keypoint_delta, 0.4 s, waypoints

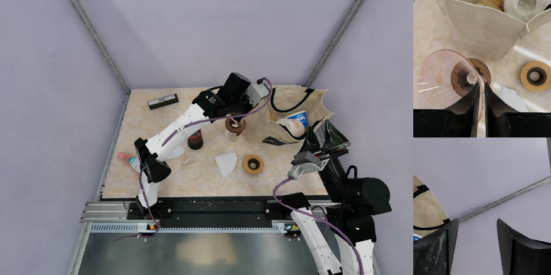R 306 435 277, -30 -27 92, 41 -90 -13, 50. L 138 570 438, 65 62 44, 45 15 -88, 6. Camera 854, -3 87 50, 100 3 0

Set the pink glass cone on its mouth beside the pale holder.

R497544512509535501487535515 L493474505536458482541474471
